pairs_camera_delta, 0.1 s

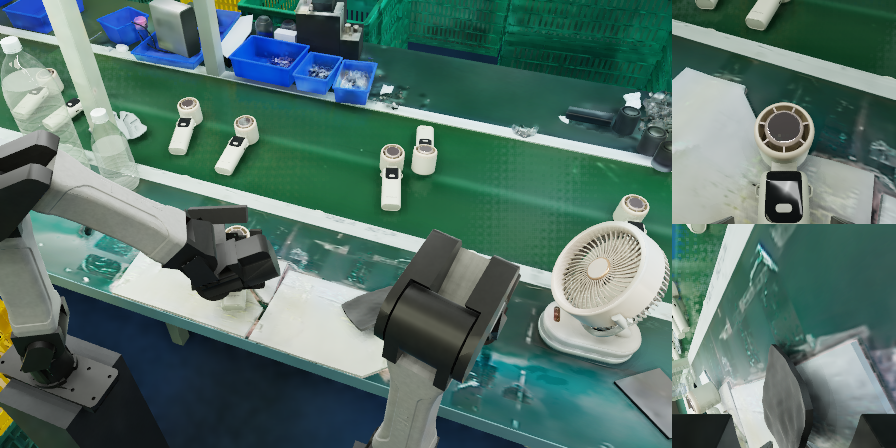R 91 156 941, -46 -4 89, 34 92 21, 24. L -186 92 999, -5 -19 98, 100 -4 4, 74. Camera 811, 0 -70 -71

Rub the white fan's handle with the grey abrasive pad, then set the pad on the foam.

R: position x=-1 y=+12 z=+9 rotation rx=-0.2 ry=+0.5 rz=+0.2 grip=-3 | L: position x=-1 y=+12 z=+14 rotation rx=-1.1 ry=-0.4 rz=+1.0 grip=+1
